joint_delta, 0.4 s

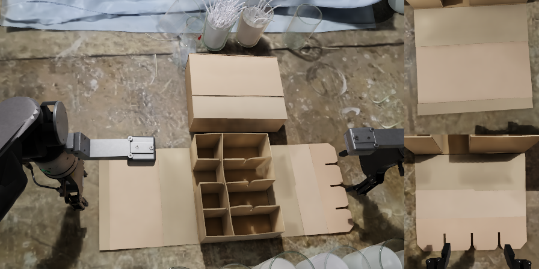R joints 51 68 -66 -90 11 20 68, 405 -293 91, 4 30 -95, 100 -9 2, 70. L joints -56 54 72 -89 3 27 -74, 422 246 68, -1 -15 -99, -100 5 0, 50. Camera 163 192 859, 40 -21 -89, -14 -97 17

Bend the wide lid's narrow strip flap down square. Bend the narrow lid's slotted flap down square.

R573515393521470474501500 L500500500500500500500499
